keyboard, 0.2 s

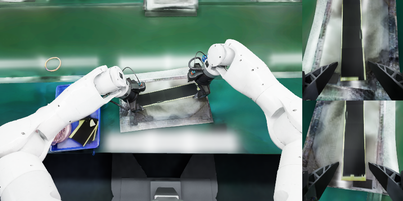R 144 805 363, -33 94 -8, -23 0 97, 80. L -103 804 311, 33 94 7, 20 0 -98, 80. Camera 832, -6 93 36, 100 6 0

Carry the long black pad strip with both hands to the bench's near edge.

R> f2 L> f2
